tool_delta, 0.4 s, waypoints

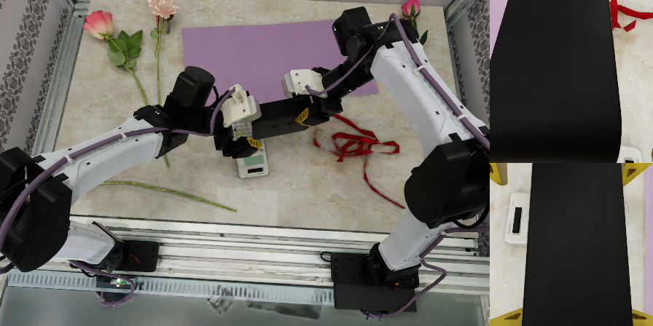R 122 630 314, -59 80 -11, -19 0 98, 41. L 21 660 285, 82 56 14, 20 -6 -98, 83. Camera 796, 1 96 29, 100 -1 0

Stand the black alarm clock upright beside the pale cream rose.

R507498502501506501459 L526490498504508507501
